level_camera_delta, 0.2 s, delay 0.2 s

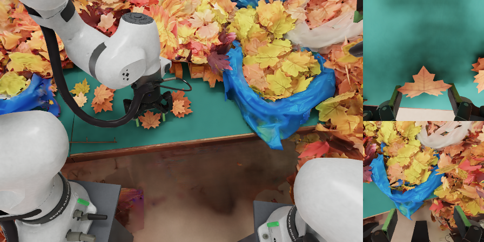R 396 302 426, 6 87 48, 100 -2 -9, 86. L -81 685 422, 1 99 -15, 96 3 27, 72. Camera 703, 2 85 52, 100 -3 0

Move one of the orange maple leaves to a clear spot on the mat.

L500503501499500499513
